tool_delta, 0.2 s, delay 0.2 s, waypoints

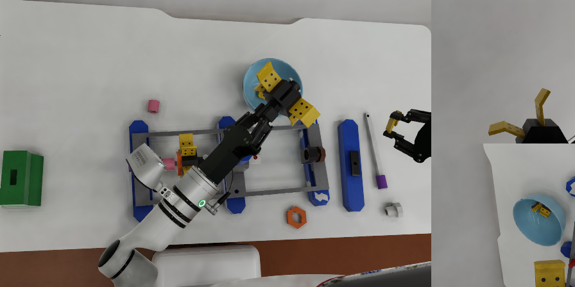R 430 589 188, -67 54 51, -1 68 -73, 30. L 175 561 188, 65 -22 72, 24 -85 -48, 22. Camera 892, 16 96 23, 99 -17 0

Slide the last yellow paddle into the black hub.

R460472522513487520493 L499500500500500500478
